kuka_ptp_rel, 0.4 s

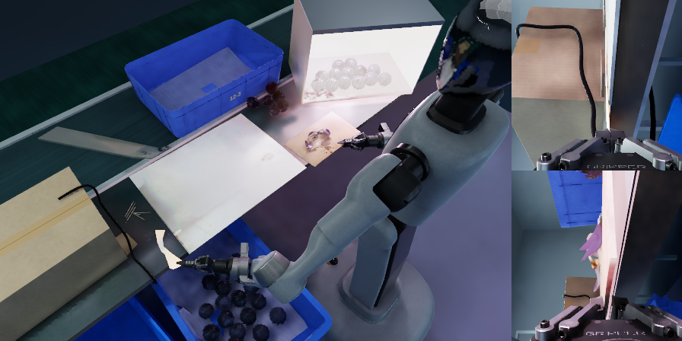R joints -62 35 -35 68 119 -15 -64, 367 -223 8, 63 77 0, 1 0 -100, 8. L joints 53 -33 52 -70 -40 25 -82, 424 613 1, 77 64 0, 0 0 -100, 1. Camera -121 785 1198, 43 -43 -80, -71 -71 0

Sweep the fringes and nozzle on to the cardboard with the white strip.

R: PTP_REL {A1 0.03, A2 -0.03, A3 0.06, A4 0.04, A5 -0.05, A6 -0.09, A7 -0.02}
R: GRIP(0.2)
L: PTP_REL {A1 0.14, A2 -0.08, A3 -0.12, A4 0.06, A5 0.06, A6 0.01, A7 -0.15}
L: GRIP(0.0)
